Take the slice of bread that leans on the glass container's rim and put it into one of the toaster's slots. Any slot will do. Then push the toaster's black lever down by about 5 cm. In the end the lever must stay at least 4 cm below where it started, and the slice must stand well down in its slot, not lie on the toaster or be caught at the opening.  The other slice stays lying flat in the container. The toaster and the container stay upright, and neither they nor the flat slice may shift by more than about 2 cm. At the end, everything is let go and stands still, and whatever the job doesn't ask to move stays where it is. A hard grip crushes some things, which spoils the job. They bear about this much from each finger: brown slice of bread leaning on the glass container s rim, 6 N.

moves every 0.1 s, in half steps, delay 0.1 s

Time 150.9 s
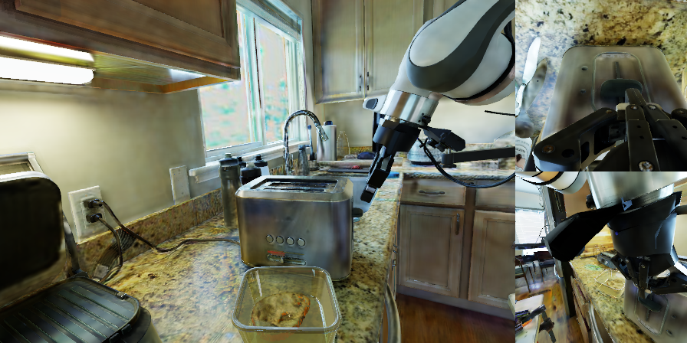C510 R556550382466593515459500409000e637436287

R490556515
R492554514
R492554514
R493556512
R493552512
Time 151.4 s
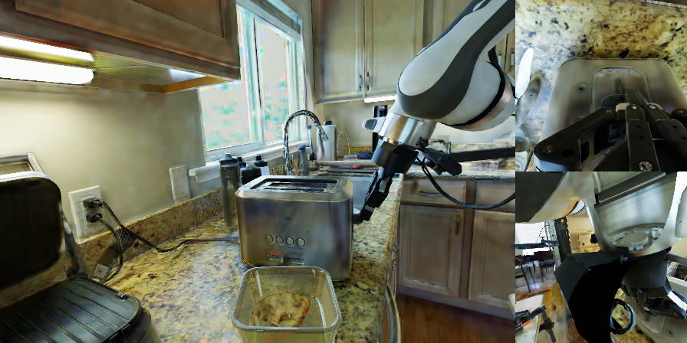C510 R556558382465592515459499409000e633435293

R493548512
R493534512
R493522512
R493510512
R493506512
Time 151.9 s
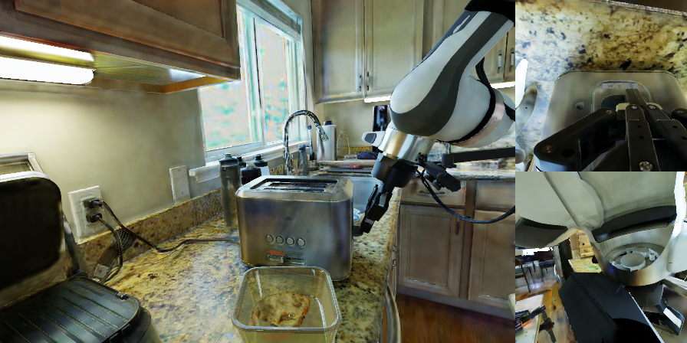C510 R556564382465593515459499409000e629435297

R493504512
R493504512
R493502512
R494500511
R494500511
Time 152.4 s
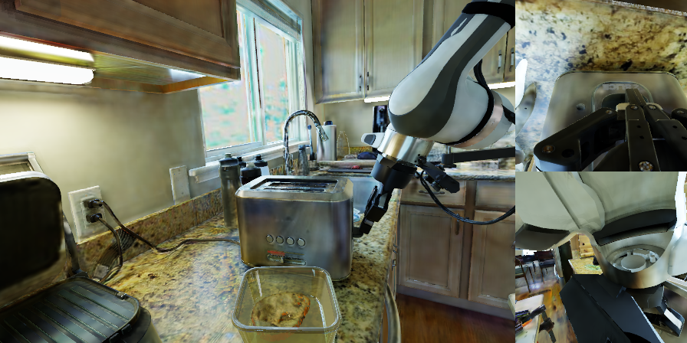C510 R555564383465593515459500409000e629435298

R496500507
hold
hold
hold
hold
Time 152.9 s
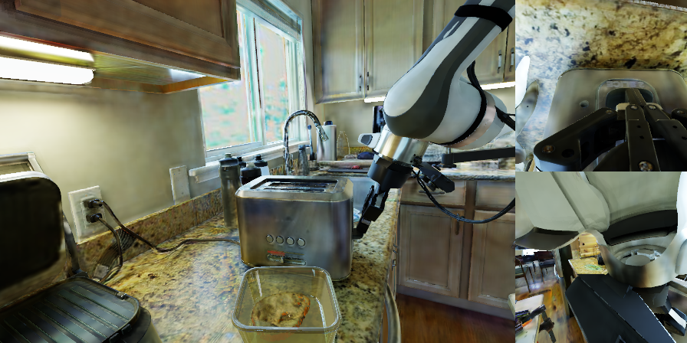C510 R555564384466593515459500409000e629435298

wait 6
R504490497
R505480496
R512454491
R518432485
R525406471498502499540
R532388458497502501540
R538380448497504501540
R543380439498504499540
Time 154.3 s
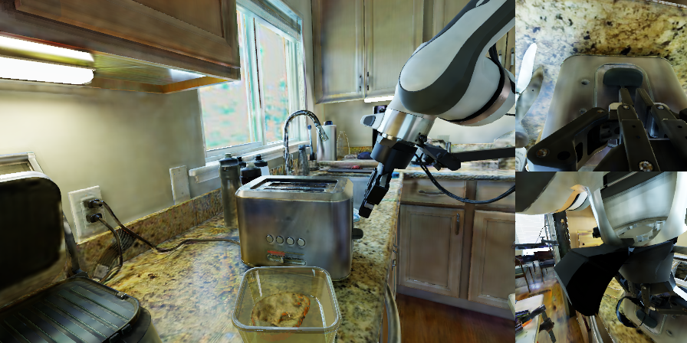C510 R557550382465592515461500408021e638437288

R544392440499504497540
R544406440501504498540
R540434451500506496540
R535458462500506496540
R531482473499506493534
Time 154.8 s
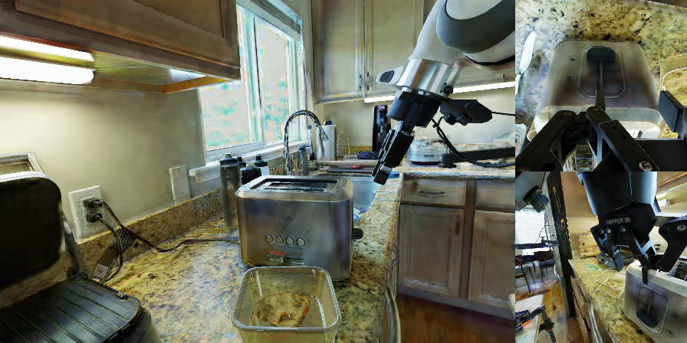C510 R560531373462591514462499407068e651442272

R525498484499506493525
R522506489500508491516
R523508492500508491508
R522506494500508491500
R521506495500506491500
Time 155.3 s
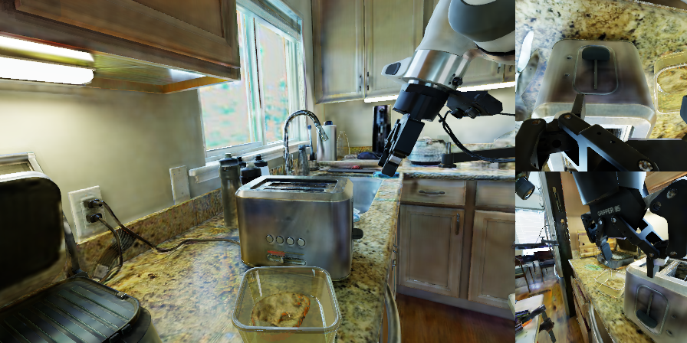C510 R561531372463592514462499408089e653444269

R517504494499506493500
R512502495
R506500497
hold
hold
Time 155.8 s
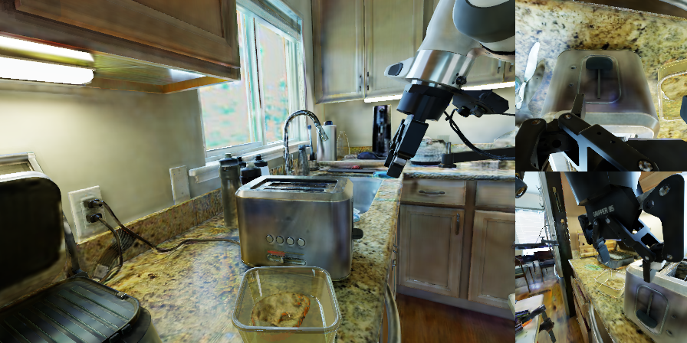C510 R564531372466593515459500409089e652444267

hold
hold
hold
hold
hold
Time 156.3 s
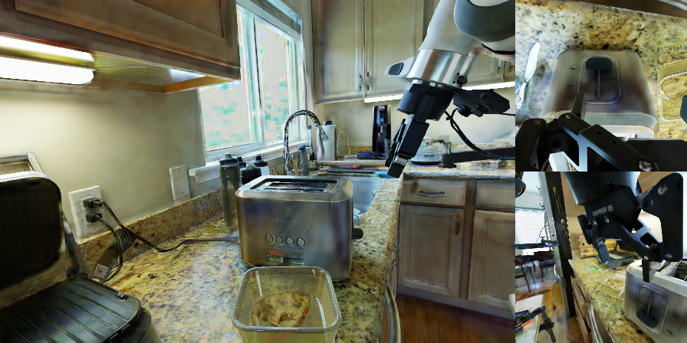C510 R564531371466593515459500409089e652445267

hold
hold
hold
hold
hold
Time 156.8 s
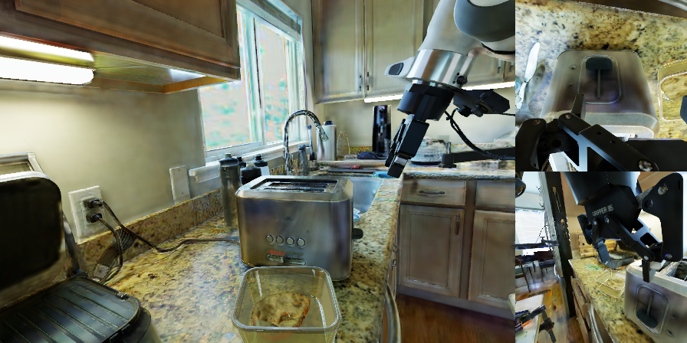C510 R564531371466593515459500409089e652445267

hold
hold
hold
hold
hold
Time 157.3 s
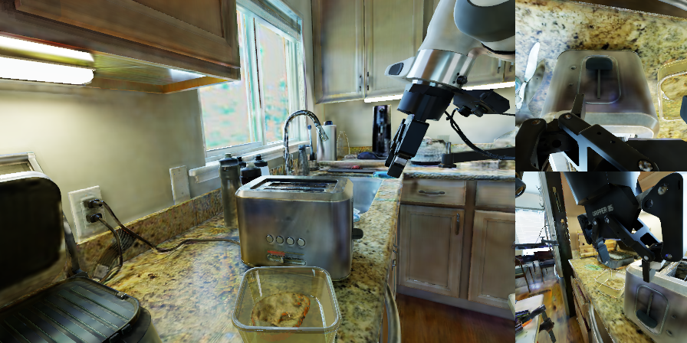C510 R564531371466593515459500409089e652445267

done
